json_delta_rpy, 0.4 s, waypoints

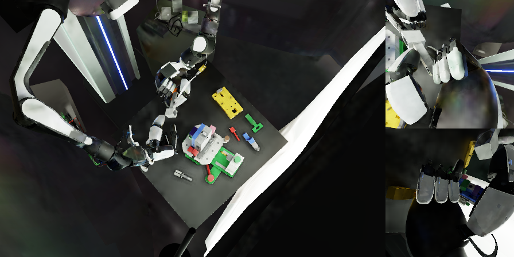R 382 -93 83, -14 98 15, -51 -20 84, 51, tips 35 112 71, 39 36 78, 22 74 5, 36 74 -9, 47 74 -25. L 346 -30 89, 74 -44 -51, -67 -52 -53, 14, tips 44 -91 73, 42 -48 75, 28 -73 16, 41 -70 3, 56 -67 -11. Camera 691 -271 1244, -19 19 -96, 70 71 0

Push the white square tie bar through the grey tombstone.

{"right": {"position": {"x": -2.0, "y": 0.3, "z": -1.0}, "rotation": {"roll": -0.1, "pitch": 0.7, "yaw": 0.6}, "grip": 0.50, "thumb": {"thumb_x": 0.0, "thumb_y": 0.1, "thumb_z": 0.0}, "index": {"index_x": 0.0, "index_y": 0.4, "index_z": -0.1}}, "left": {"rotation": {"roll": -0.1, "pitch": 0.3, "yaw": 0.5}, "grip": 0.00, "thumb": {"thumb_x": 0.0, "thumb_y": -0.1, "thumb_z": 0.0}}}
